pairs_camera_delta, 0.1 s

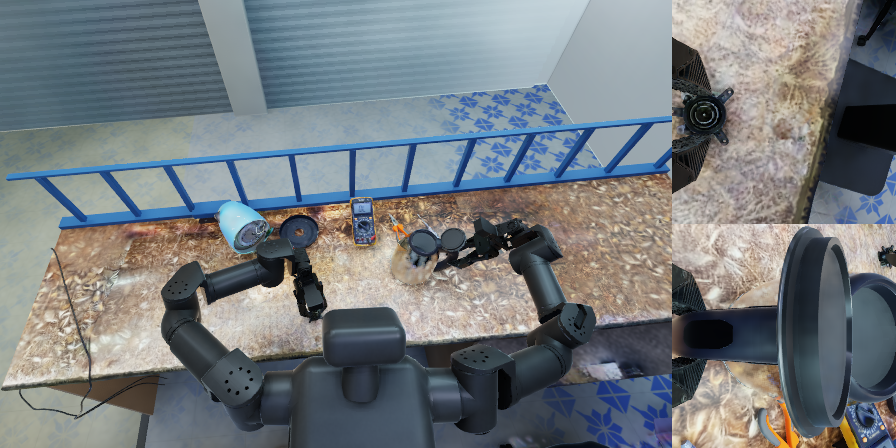R 395 121 1279, -65 39 65, 5 -84 54, 30. L -73 303 1247, 12 76 64, -94 30 -17, 33. Camera 1226, -3 -56 -83

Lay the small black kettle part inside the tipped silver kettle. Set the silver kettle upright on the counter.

R: rotation rx=+0.0 ry=+0.0 rz=+0.0 grip=-30 | L: position x=+0 y=+0 z=+0 rotation rx=+0.0 ry=-0.1 rz=-0.1 grip=-33
